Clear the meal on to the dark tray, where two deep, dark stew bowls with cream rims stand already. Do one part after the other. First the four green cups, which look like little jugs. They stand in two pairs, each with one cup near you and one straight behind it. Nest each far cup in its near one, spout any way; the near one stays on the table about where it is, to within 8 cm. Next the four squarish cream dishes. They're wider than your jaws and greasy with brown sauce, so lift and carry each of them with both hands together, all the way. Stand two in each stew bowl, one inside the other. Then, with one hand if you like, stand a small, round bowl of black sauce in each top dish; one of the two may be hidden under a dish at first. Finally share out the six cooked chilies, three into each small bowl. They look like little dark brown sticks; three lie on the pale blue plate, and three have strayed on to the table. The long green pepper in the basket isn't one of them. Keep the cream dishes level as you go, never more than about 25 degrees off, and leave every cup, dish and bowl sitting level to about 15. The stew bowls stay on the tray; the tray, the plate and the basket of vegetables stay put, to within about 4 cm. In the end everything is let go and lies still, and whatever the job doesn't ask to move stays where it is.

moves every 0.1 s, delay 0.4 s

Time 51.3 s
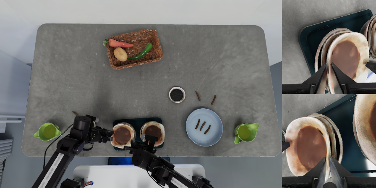C580 R496697230452579537579558479006 L473698241561579509579442481007

hold
hold
hold
hold
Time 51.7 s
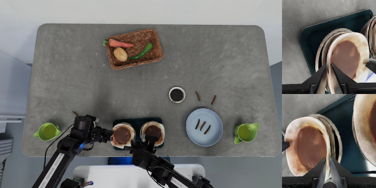C580 R496698231452579537579558479006 L473698241560579510579442480007

R500498501500500500514 L500499500500500500514
R500497500500500500508 L500498500500500500508
R504493499500500500505 L496493501500500499505
R508490497 L493488501
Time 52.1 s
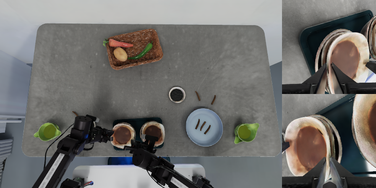C580 R496698231452579538579558479006 L473698241560579510579442480007

R517485503499501500505 L488487501499499499505
R525482509499501500505 L486488499498499499505
R540485521498503500500 L477494498498494498500
R550489529496504501500 L469499498498489498500
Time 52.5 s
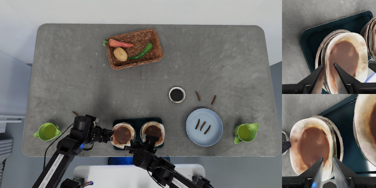C580 R497695231451578538578559479014 L472697242560579512580443480014

R557496534495505502500 L464505498497484497500
R556500533495505503500 L463508498497481497500
R555504532495505503500 L464508499498479496500
R554506533495506504500 L464507500499478496500
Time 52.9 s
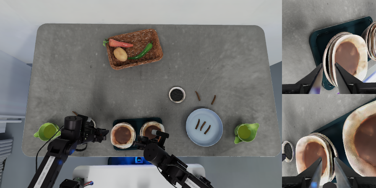C580 R508688239452577541575561474017 L464694243559579516581443485018

R552509534495506505500 L464507501499478495500
R551512535496506505500 L465507501499478495500
R550517534496506505500 L464507501499479496500
R549520535497506505500 L463507501499480496500
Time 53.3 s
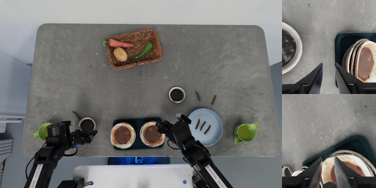C580 R530688255455578543569561461017 L450697242555579529581441507018

R545523533498504505500 L467508501499485496500
R541524531499503504500 L473510501500489497500
R526520520500500503500 L485509500500494498500
R513516512 L492507500
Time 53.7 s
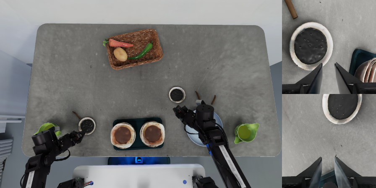C580 R551694270456579544559562448017 L435700241546577544573439530018

R502507505501498502500 L498504500
R499502502
R497499500 L502500499
R496500499 L502499499
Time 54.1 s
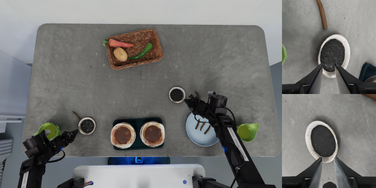C580 R565703280457578544554562443017 L425704241541577549568438541018

R496500498 L502499499
R497500499 L502500499
R498500499 L502500499
hold
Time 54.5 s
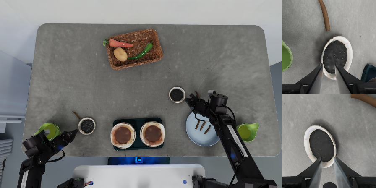C580 R566704282456578545554563444017 L424705242540577550568438540018

hold
hold
R499513500 L501512500
R498525501499499500500 L502524502500499499500
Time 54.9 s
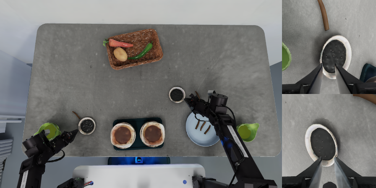C580 R565703282455577545554563444017 L425705242542576549567437540018

R497524503 L503522504
R497513506 L503512507
R498503506 L501504506
R500501503 L499502503
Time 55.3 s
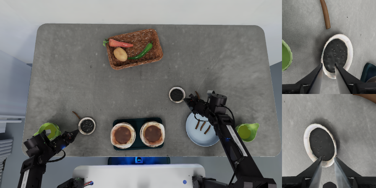C580 R565706281455578544554563444017 L426707241543576549566437541018

R501500502501501500482 L498500501500499501481
R501499501500501500482 L498500500500499501481
R501499501500501500493 L498500500500499501493
hold
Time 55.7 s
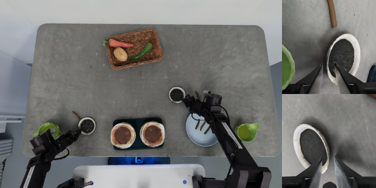C580 R564711282454578543555563445017 L427712242543576549566436540018

hold
hold
R498492497 L502494499
R494484493500500500498 L506487498
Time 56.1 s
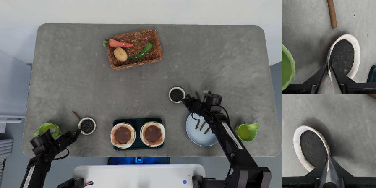C580 R564711282454577543554563445003 L427712242543576550566436540005

R485471482 L518474495
R478465472 L526465494
R473464464 L533462492500500498496
R472468461 L537465490498500497496
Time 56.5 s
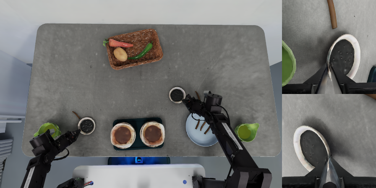C580 R564710282455578544554563444003 L427711242541576550566437541005

R470474458 L541470488498499497496
R469478457 L543473488499498498496
R469484456 L544480488499497498496
R469488455 L545484490499497498496
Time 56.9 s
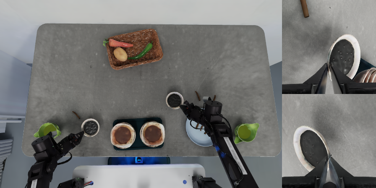C580 R556697271454577544555563446003 L437699240542576550567437539005

R468495455 L546490491499497499496
R468498455499502502498 L547493493501496499496
R470507458 L543502495502496498496
R472513461 L538510498502495498496
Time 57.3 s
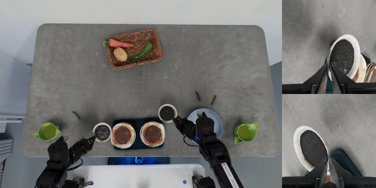C580 R544689254454577543556563446003 L454691235544576548567437539005

R482517478 L523515501502496498496
R492516493502503501498 L511514503502497498496
R498511502503502501498 L504508505502498499496
R498505503 L503504505
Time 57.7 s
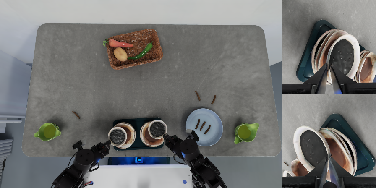C580 R533690235453578542556563446003 L472692231544577547568438540005

R498500504 L502501504
R498500503 L501500503
R499499503 L501499503
R499498502 L500499503
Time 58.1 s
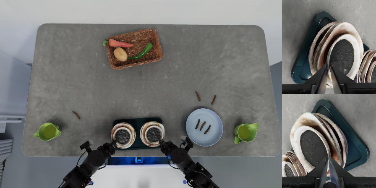C580 R530696230454578542555562445003 L476698230543577547566438541005

R499497502 L500498503
R499497502 L500498502
R499498502 L500498502
R500498502 L500499502
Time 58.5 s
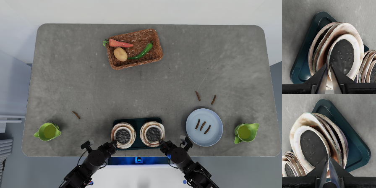C580 R530697231454578543555563445003 L476698231543576548566437541005

L500499502
hold
hold
hold
R500499500500500500514 L501498500500500500514
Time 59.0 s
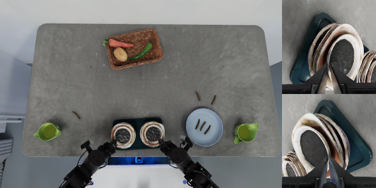C580 R529697231453577543554564446003 L476698231543576548566437541005

R500497500500500500508 L501497500500500500507
R502493497 L497493498
R505490494 L493490496
R517490499498500498509 L486490499499499501509
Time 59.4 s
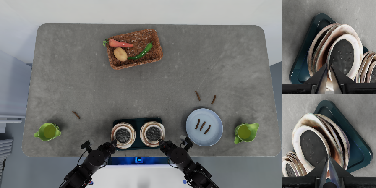C580 R529697231453577544554564446003 L476698231543576549566437541005

R527493507497499496509 L481492502498500502509
R543500519495497492508 L471499511495499506506
R554506528494494489500 L463505518492499510500
R560510532492492485500 L458510522489498513500
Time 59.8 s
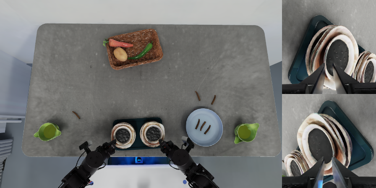C580 R531693231453576545553565446012 L475694231543575550565436540013

R559511533492490484500 L457512523487498514500
R559511533491489483500 L456513523486497515500
R560512533490489482500 L456513522486496516500
R560512533490490481500 L455513522486496517500
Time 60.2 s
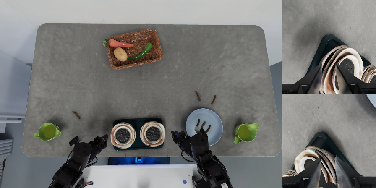C580 R548693242462583542559556442020 L462694238534581548567443548020

R562512533490491481500 L454513523486495517500
R562512533490492482500 L454513523486495517500
R563512533490493483500 L454513523486495516500
R559513531491493485500 L458513520488496513500
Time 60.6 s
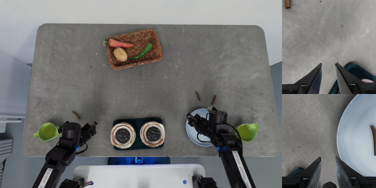C580 R571697258478593530574536444020 L445697248516592535572465560020

R557514530491494488500 L462514516490497510500
R539515520493496493500 L475512508493498505500
R524515511495498496500 L485511503495499503500
R508509502496498499500 L495507499497500501500
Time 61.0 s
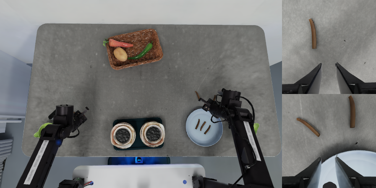C580 R594700274498598521584513448020 L428702258495598521572489569020

R502505499 L498504498
R499503497 L499502497
R498504497 L499502496
R498503497 L499502496
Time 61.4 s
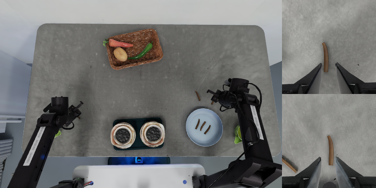C580 R608705283507598516587502450020 L419705262488598514571498571020

R498503497 L500502496
R499503497 L500501497
R499502498
hold
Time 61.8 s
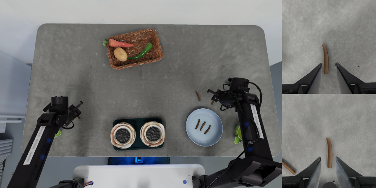C580 R609705284508598516587501451020 L419706262488598514571498571020

hold
hold
L499514501
L498527502500498500500
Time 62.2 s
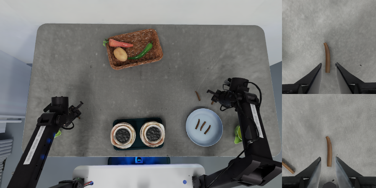C580 R609705283507599514587501451020 L419706261488598513571499571020

L498527501
L499516503
L499506503
L500502502
L500501501501500500486
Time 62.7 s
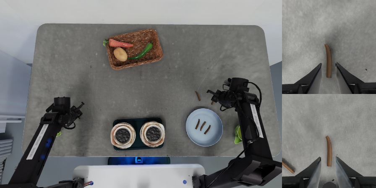C580 R608705283507599514587501451020 L419712261488599511570500571020

L500501501501500500486
L500501500500500500493
hold
hold
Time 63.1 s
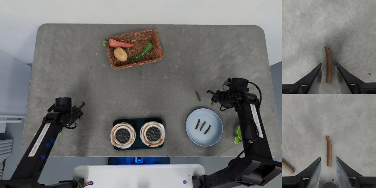C580 R608705283507599514587500451020 L418714261488599512570500571017

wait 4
L502494498
L505486497500501500500
L520471491500509500500
L533458488501517500500
L544456483501525499500
L547460479500529499500
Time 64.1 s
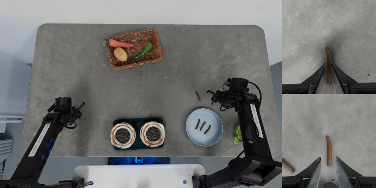C580 R608705283507599514587500451020 L419714261488599512570500571008

L550468476500532499500
L552473476500533499500
L554480476500533499500
L555484476500533499500
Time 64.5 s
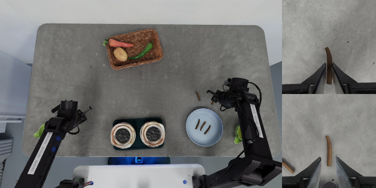C580 R608705283507599514587500451020 L431701257491598515584500554008

L556491475500533499500
L558495475501532498500
L558502475501528498500
L557507477501524498500
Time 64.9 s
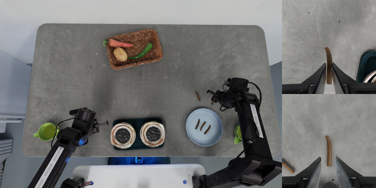C580 R608705283507599514587500451020 L448693250496599516598500521008

L541510485501516498500
L526510493501508498500
L512508499501503498500
L506506500
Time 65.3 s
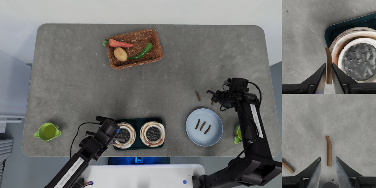C580 R608705283507599514587500451020 L472693240503599516597501477008

L503502501
L503500501
L503499501
L503498500
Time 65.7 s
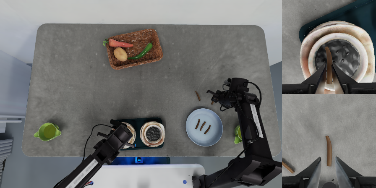C580 R608705283507599514587500451020 L480697237505599515594501467008

L503498500
L503498500
L502498501
L502498500
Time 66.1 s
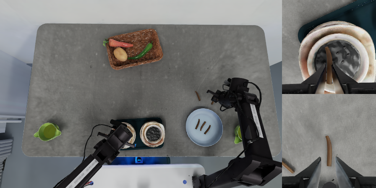C580 R608705283507599514587500451020 L480698238505599516594500467008

L502498500
L502499500
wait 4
R501507501500499500500 L500498500500500500507
R502514501500498500500 L500498500500500500507
R502518501 L496493500500500500516
R502517501 L491489499499500500512
R501514502 L474484501499500501517
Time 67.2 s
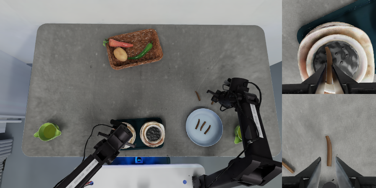C580 R608706283507599514587500451020 L481698238506599516594500467009

R500512502 L458483503499501501511
R500506502 L443484503500501502515
R500502502 L437487501499502502510
R500502502501500500487 L436487501498502502506
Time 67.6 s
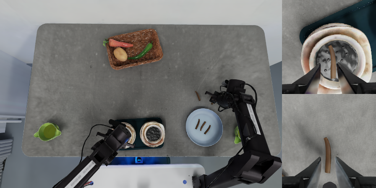C580 R609712282507599513588500453020 L479694238507598517595498467027

R500502502501500500487 L437487501498503502500
R500502501500500500492 L442488500498504502500
R500502500 L447488500499504501500
L464491500499504500500
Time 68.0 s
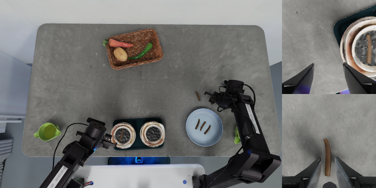C580 R609713283507599514588500453018 L458687240507598518595499470044

L477494499499504500500
L492498498499504499500
L498500498
L501501498
